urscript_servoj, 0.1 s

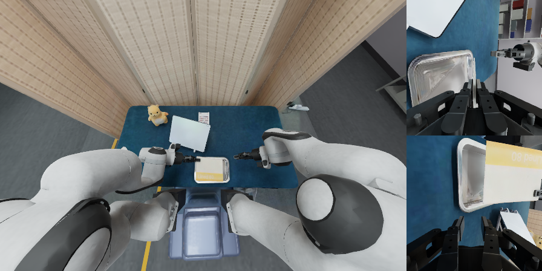R joints -17 0 -8 -159 51 121 67, 299 -238 105, -1 74 -67, 0 67 74, 28. L joints -8 -6 1 -169 -88 118 25, 270 36 141, 0 -89 -46, 0 -46 89, 5. Camera 140 -15 884, 38 2 -93, 2 -100 -1
servoj([-0.2918, 0.0022, -0.1355, -2.7799, 0.8983, 2.1104, 1.1722]) # right
rq_move(171) # right
servoj([-0.1344, -0.0993, 0.0207, -2.9440, -1.5273, 2.0615, 0.4445]) # left
rq_move(240) # left

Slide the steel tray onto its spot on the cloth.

servoj([-0.2988, -0.0230, -0.1335, -2.7923, 0.8935, 2.1036, 1.1799]) # right
rq_move(172) # right
servoj([-0.1354, -0.0974, 0.0176, -2.9550, -1.5392, 2.0705, 0.4602]) # left
rq_move(255) # left
